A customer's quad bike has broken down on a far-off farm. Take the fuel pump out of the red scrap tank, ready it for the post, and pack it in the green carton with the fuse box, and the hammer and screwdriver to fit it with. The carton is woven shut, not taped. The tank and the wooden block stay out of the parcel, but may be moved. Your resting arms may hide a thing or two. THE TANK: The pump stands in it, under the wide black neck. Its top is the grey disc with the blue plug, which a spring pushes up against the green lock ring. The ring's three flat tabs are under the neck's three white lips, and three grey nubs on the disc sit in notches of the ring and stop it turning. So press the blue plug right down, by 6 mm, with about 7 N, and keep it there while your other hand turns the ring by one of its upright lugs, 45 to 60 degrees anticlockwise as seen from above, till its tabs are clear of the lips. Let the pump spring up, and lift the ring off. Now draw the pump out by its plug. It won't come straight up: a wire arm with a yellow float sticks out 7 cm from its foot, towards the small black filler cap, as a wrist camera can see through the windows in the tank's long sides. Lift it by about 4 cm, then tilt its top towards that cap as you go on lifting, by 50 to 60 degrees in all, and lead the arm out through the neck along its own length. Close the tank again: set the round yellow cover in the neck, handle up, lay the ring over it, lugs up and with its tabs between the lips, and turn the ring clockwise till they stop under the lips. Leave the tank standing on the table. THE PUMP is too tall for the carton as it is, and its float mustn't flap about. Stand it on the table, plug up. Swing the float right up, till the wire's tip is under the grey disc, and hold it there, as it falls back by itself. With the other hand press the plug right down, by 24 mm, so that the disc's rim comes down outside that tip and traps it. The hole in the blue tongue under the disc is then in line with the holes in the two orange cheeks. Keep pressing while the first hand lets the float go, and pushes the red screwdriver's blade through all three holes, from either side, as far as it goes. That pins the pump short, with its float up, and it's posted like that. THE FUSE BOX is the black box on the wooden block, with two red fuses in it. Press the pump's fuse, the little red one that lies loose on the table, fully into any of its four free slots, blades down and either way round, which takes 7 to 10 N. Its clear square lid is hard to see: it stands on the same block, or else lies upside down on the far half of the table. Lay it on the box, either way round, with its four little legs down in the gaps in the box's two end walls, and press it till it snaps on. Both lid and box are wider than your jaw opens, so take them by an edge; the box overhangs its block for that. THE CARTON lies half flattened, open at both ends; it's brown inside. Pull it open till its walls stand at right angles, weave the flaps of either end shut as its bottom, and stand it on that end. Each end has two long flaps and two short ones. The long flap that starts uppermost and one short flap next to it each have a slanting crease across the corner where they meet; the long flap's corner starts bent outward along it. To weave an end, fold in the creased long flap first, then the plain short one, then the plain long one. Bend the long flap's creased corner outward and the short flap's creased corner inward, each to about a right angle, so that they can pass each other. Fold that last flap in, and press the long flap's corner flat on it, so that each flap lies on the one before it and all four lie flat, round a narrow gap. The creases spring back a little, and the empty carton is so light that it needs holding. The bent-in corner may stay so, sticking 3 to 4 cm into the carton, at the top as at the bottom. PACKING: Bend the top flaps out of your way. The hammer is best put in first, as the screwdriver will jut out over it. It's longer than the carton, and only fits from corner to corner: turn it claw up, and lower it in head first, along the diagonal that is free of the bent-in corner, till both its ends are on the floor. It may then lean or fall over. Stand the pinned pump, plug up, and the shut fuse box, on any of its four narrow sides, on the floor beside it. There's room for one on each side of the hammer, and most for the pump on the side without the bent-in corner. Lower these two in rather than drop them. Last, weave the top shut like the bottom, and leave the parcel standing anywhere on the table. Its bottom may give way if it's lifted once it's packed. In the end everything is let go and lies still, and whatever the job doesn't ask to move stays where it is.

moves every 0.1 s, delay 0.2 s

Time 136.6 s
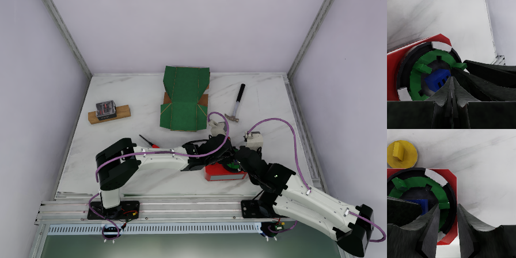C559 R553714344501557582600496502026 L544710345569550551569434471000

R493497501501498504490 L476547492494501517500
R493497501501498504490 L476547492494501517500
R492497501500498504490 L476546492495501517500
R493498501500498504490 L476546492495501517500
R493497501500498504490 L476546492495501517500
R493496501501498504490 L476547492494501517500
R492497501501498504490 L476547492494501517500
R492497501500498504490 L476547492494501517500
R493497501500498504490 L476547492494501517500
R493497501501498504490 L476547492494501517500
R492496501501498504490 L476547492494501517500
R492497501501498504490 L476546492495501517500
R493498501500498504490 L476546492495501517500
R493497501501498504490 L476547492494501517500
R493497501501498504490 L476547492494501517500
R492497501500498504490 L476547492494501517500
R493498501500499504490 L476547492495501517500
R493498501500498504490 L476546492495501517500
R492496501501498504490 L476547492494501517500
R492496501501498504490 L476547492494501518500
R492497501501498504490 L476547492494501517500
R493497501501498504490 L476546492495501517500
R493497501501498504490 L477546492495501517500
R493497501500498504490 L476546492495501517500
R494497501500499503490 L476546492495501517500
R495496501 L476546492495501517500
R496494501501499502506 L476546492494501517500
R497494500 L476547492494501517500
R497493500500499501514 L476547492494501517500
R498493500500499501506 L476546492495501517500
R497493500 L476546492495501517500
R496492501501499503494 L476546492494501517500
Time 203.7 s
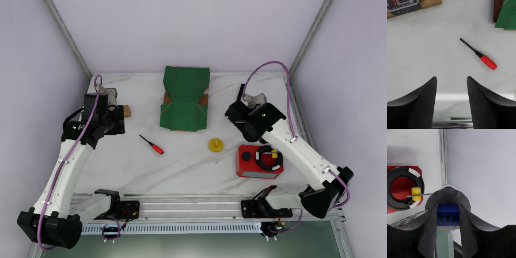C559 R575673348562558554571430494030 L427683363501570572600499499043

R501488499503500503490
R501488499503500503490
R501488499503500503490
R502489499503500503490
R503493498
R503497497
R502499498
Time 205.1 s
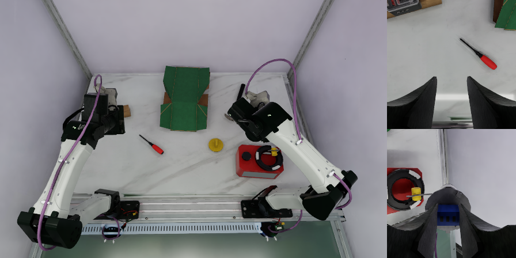C559 R574670348558558558573432494030 L427683363501570572600499499043

R439493522487473515490
R433503524478470512490
R425513526475465512490
R422517525475462514490
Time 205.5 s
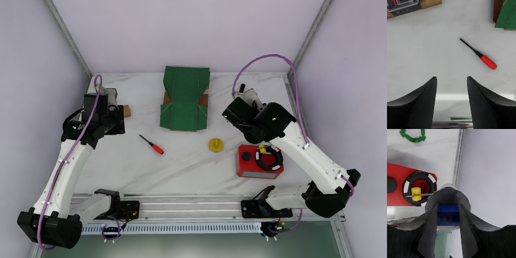C559 R562664349537565566577439516030 L427683363501570572600499499043

R421518524476460516490
R419516524477459518490
R416518525479458518490
R415522525479457518490
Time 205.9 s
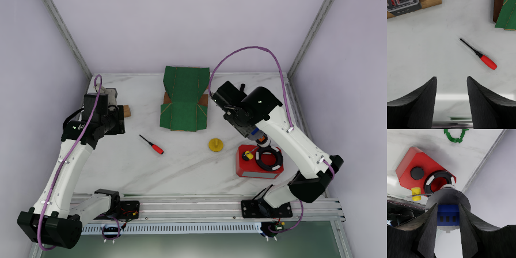C559 R547668352516585550568454557030 L427683363501570572600499499043

R415526523479457519490
R414526522480457521490
R414529521484456525490
R413531519487456529490
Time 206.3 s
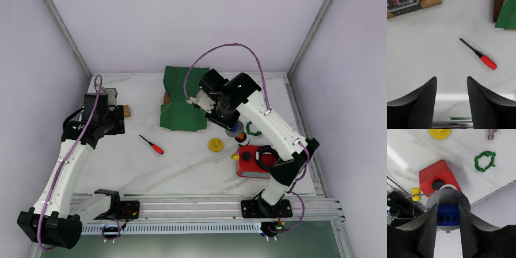C559 R529675357495596526544479587030 L427683363501570572600499499043

R413535519489457532490
R410536521490458535490
R409541524494461537490
R409544524496463540490
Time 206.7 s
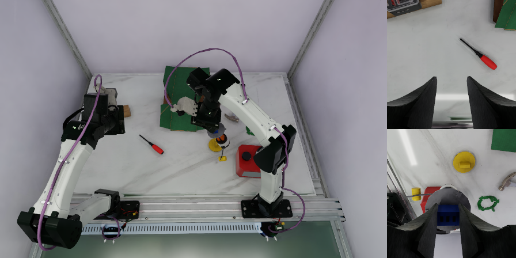C559 R514686359478598500509502600030 L427683363501570572600499499043

R422540520499472537490
R436538514500479533490
R451534510500487526490
R461530509501493522490
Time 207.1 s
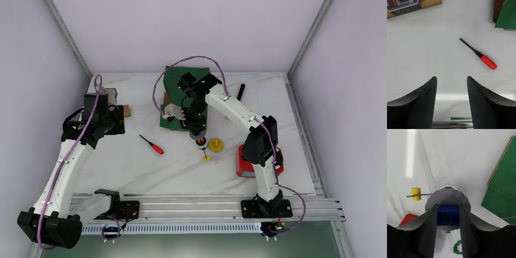C559 R498700364462590481477510597030 L427683363501570572600499499043

R465523509501496519490
R468518509501498518490
R469512509501499517490
R469511508501499517490
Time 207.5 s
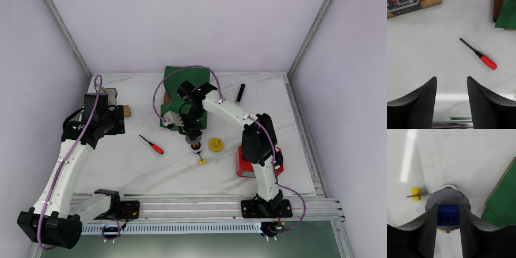C559 R495710364458588477469510595030 L427683363501570572600499499043

R469509507501499517490
R469507507501499517490
R469504507501499517490
R468503507501499517490
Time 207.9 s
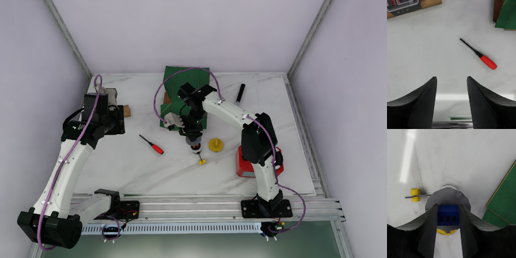C559 R495713364458588477469510595030 L427683363501570572600499499043

R468502507501499517490
R468502507501499517490
R468502507501499517490
R468502507501499517490
R468502507501499517490
R468501507501499517490
R469498508502499516490
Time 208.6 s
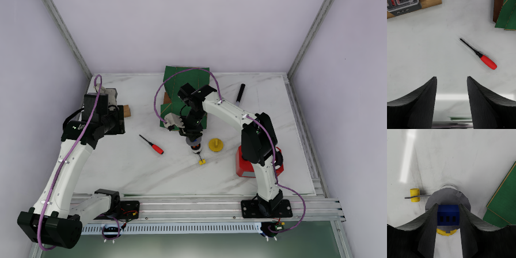C559 R495714364458588477469510595030 L427683363501570572600499499043

R469497508503499516490
R469497508503498516490
R469496508503498516490
R469495509503498516490
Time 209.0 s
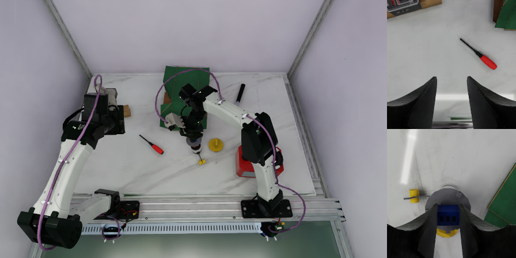C559 R496715364457587476470511595030 L427683363501570572600499499043

R469495508502499516490
R469491508502499516490
R470486509503499516490
R471482508503499516490
R471478508503499516490
R472474508503499516490
R472471508503499516490
R473470508502499515490
R474469508502499515490
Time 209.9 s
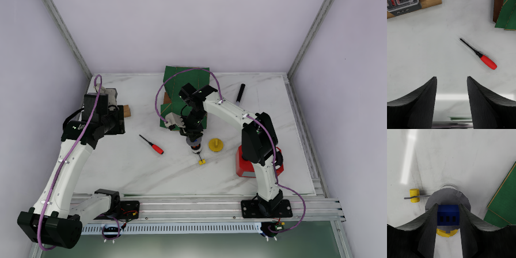C559 R496713364457587476470511595030 L427683363501570572600499499043

R474474508502499515490
R475480507502498514490
R477486506502498513490
R477489507502499513490
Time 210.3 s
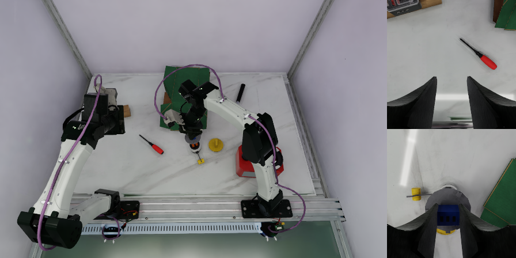C559 R494709364455586477469510595030 L427683363501570572600499499043

R477492508503499513490
R476495507503499513490
R477497507503499513490
R478498506502499512490
